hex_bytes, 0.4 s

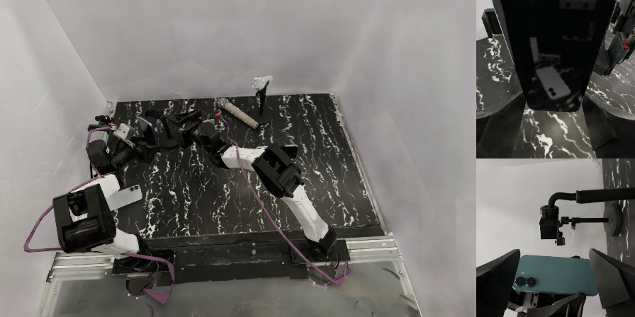R -247 734 612, -71 3 70, -5 100 -9, 90. L -329 763 548, 56 12 82, 83 -7 -56, 71. Camera 928, 0 85 53, 100 0 0

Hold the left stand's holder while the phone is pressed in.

82383D87A7E77FD7C20148078007FF80A8007FFA9F
